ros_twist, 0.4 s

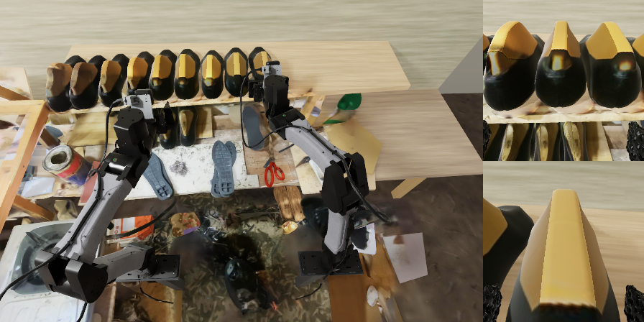R 555 -106 320, 98 6 -17, 7 -100 1, 86. L 391 250 366, 98 3 -19, 3 -100 -1, 94. Camera -162 -3 952, 52 -1 -85, -3 -100 0

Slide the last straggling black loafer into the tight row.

right_twist: {linear: {x: -0.121, y: -0.009, z: 0.026}, angular: {x: -0.01, y: 0.08, z: -0.02}}
right_gripper: {position: 0.087}
left_twist: {linear: {x: 0.000, y: 0.000, z: 0.000}, angular: {x: 0.00, y: 0.00, z: 0.00}}
left_gripper: {position: 0.094}
